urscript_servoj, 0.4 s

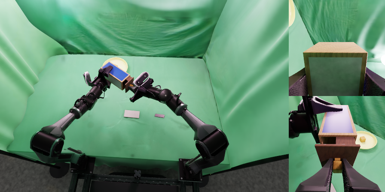R joints 34 89 -69 62 23 -65, 336 37 265, 46 77 -45, 83 -56 -9, 16. L joints -15 83 -47 15 -25 -104, 418 162 262, 89 -43 -11, 9 -7 99, 72. Camera -129 -48 1019, 48 2 -88, 7 -100 1
servoj([0.5983, 1.5541, -1.2059, 1.0736, 0.3991, -1.1410]) # right
rq_move(214) # right
servoj([-0.2702, 1.4446, -0.8174, 0.2573, -0.4436, -1.8114]) # left
rq_move(70) # left

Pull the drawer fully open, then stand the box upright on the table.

servoj([0.5193, 1.3830, -1.0302, 1.1317, 0.4721, -1.2370]) # right
rq_move(255) # right
servoj([-0.2637, 1.4432, -0.8213, 0.2473, -0.4372, -1.8080]) # left
rq_move(174) # left
